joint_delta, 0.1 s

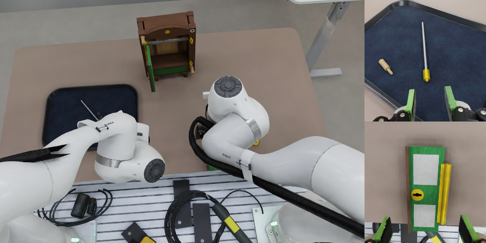R joints 21 -31 22 -155 13 126 31, 270 -163 88, 0 0 -100, 2 -100 0, 85. L joints -26 -16 -34 -155 54 122 -131, 330 189 72, 63 46 -62, 58 -81 -1, 36. Camera -163 -29 1156, 43 -2 -90, -8 -100 -1

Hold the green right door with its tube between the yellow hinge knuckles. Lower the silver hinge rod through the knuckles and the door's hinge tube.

R499501500501500500500499 L504514487499516490466501
